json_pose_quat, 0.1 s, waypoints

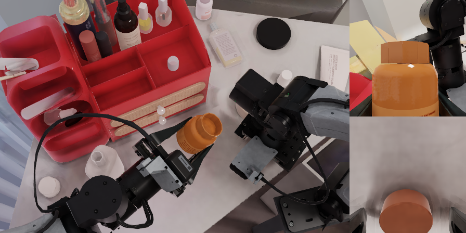R 141 -213 17, 0 -1 -100, 79 61 -1, 80. L 144 -54 211, 47 -88 3, -84 -45 -29, 51. Camera -39 24 829, 34 -8 -94, -23 -97 0
{"right": {"position": [0.141, -0.213, 0.017], "rotation": [0.001, 0.439, 0.898, -0.005], "gripper": 0.080}, "left": {"position": [0.144, -0.054, 0.211], "rotation": [0.277, 0.536, -0.443, 0.663], "gripper": 0.051}}

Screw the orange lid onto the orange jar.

{"right": {"position": [0.141, -0.214, 0.017], "rotation": [-0.001, 0.443, 0.896, -0.008], "gripper": 0.037}, "left": {"gripper": 0.009}}
